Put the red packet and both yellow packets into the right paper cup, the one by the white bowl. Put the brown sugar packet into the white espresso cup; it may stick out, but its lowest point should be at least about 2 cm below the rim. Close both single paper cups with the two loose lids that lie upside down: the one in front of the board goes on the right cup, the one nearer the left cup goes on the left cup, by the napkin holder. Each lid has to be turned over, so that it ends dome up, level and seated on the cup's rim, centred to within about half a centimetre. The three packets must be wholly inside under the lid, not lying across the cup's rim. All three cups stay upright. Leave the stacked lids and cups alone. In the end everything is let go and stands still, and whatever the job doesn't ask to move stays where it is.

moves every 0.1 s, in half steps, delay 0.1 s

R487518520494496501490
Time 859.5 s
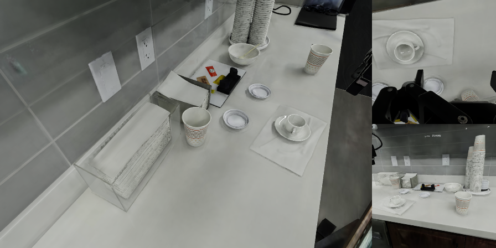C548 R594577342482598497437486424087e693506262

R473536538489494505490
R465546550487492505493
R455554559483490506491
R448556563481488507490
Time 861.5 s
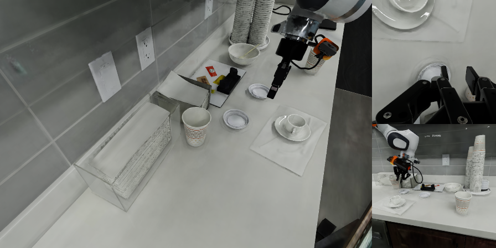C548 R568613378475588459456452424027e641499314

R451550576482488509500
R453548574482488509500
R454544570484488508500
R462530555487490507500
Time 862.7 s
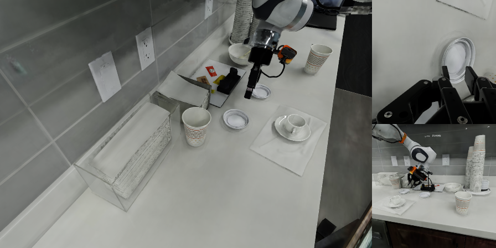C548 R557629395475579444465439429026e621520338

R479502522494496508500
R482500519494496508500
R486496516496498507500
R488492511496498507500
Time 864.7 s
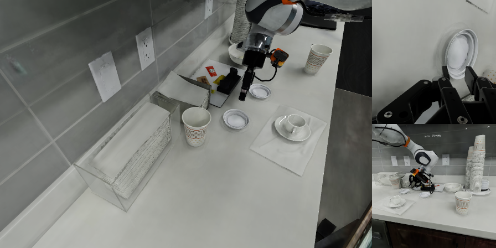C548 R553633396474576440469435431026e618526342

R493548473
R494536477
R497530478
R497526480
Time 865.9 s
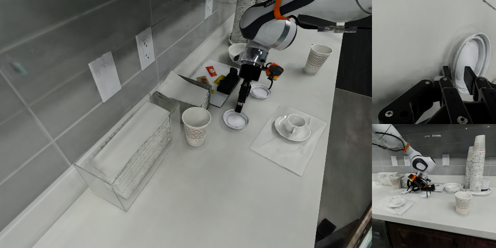C548 R551643391474575439469434432019e616528342

R502518491504502499492
R502516493506500499486
R502514493506500499493
R503510495506502499495
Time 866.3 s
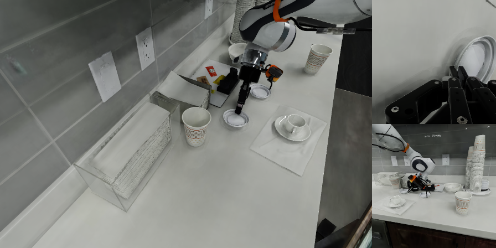C548 R551644390474575439469434432004e616528342

R503510495
R503510495
R505510495
R505510495
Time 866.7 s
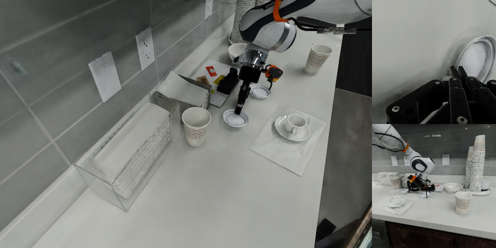C548 R550644390473576440469435431003e616528342

R505510495
R505508497
R505508497
R505508497
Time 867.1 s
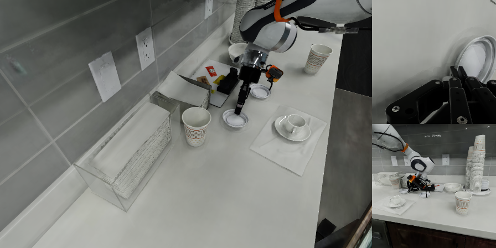C548 R550644390473576441469435430003e616527341

R505508497
R505508497
R507508496
R505508497
R505508497
R505508497
R505508497
R505508497
R505508497
R505508497
R505508497
R505508497
R507484496
R505458497
R507428496503498497496
R508400498509498494496
R510376499521500486496
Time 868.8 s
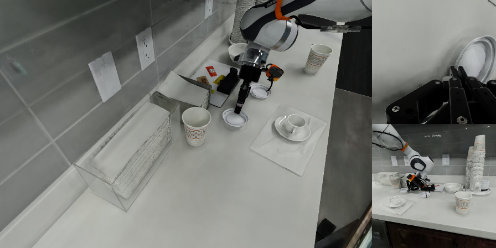C548 R549641390473577442469436429003e617525339

R516362498530500480496
R516378481540500478496
R520400464544500478496
R519428446545498482496
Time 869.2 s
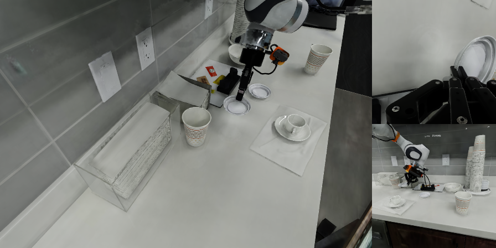C548 R549626391478587455467450420003e621515330

R520448433546498484496
R518456432546498486497
R514458433546498486496
R506456434547498488496
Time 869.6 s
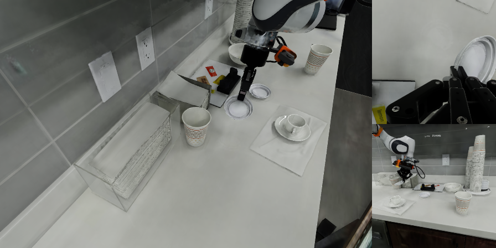C548 R548620382486596477467473409003e628504317

R499454438547498488496
R493452442549496490496
R488452445549498490497
R485452448549498490496
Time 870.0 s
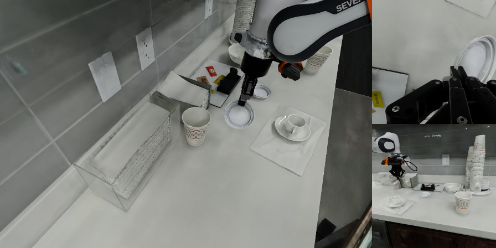C548 R545616373492600500471498404003e635499307

R482452453548498492496
R477452458548498492496
R476452463549500492496
R473452468550500493497
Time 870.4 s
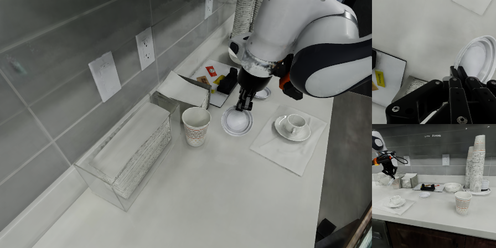C548 R541612363496597523476522405003e639496302

R472452470552500493496
R473450474551502491496
R470446479553502491497
R465442482556504492496
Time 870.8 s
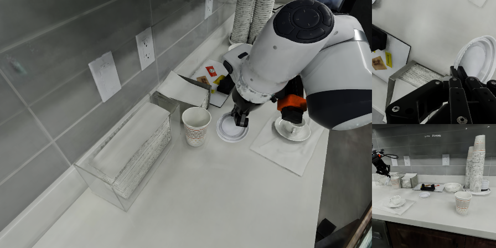C548 R536610354498589545483544412003e639496299

R456438489556504492496
R446438491558504493496
R438442493558502493496
R433444494559502495496
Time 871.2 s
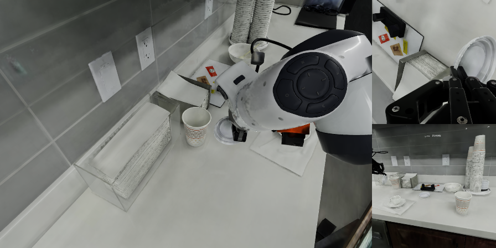C548 R532605347500576564489564424003e636497296

R429444495559502495496
R425444496559502497496
R422442495560502499497
R437450504544504503496
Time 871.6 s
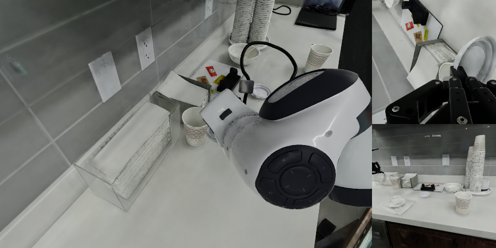C548 R526601342500558581497581442003e628500293

R437452506542506504496
R441450511540506504496
R441446511540504504496
R449454511533504506496
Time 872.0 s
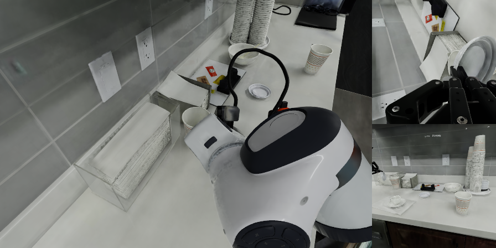C548 R520599339499544590501590456003e620503290

R453456512529506507496
R456454513527506508496
R458452515527506510496
R458454513527506510496
